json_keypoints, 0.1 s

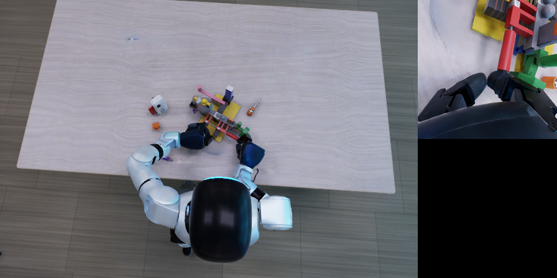R 241 -90 30, 49 31 -81, 87 -25 43, 0, tips -14 87 123, -12 93 121, -51 51 54. L 298 58 41, 78 -33 -53, -40 -92 -1, 18, tips 1 69 126, 2 94 130, 43 43 56. Camera 31 27 996, 23 1 -97, 3 -100 0
{"right": {"points": [182.1, -127.6, 127.4, 232.4, -87.4, 25.6, 249.7, -92.3, 34.2], "thumb": [-13.6, 87.3, 122.9], "index": [-12.2, 93.3, 121.4], "middle": [-51.3, 50.9, 53.5]}, "left": {"points": [204.5, 97.6, 104.4, 290.8, 40.3, 40.9, 306.0, 75.3, 41.4], "thumb": [1.3, 69.3, 125.6], "index": [2.3, 94.4, 130.2], "middle": [42.7, 42.5, 56.4]}}

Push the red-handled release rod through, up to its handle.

{"right": {"points": [183.9, -125.4, 127.6, 234.3, -85.6, 25.7, 251.6, -90.6, 34.3], "thumb": [-13.6, 87.9, 122.5], "index": [-12.3, 93.8, 121.6], "middle": [-51.3, 50.9, 53.4]}, "left": {"points": [204.6, 97.5, 104.7, 294.4, 48.6, 41.0, 302.3, 66.9, 41.3], "thumb": [1.3, 69.5, 125.5], "index": [2.4, 94.7, 130.3], "middle": [42.7, 42.5, 56.3]}}
